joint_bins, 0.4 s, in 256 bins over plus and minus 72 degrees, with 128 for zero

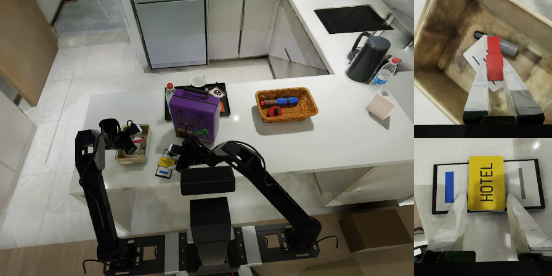R joints 46 151 -92 -19 16 -17, 378 146 22, 28 73 -62, 93 -36 1, 45. L joints 5 132 -77 4 -21 59, 486 321 57, 47 -31 -83, -79 -56 -24, 17. Camera -155 9 1018, 55 -3 -83, -9 -100 -2

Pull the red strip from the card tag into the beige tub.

128 128 129 127 128 128 0 128 128 128 128 128 128 174
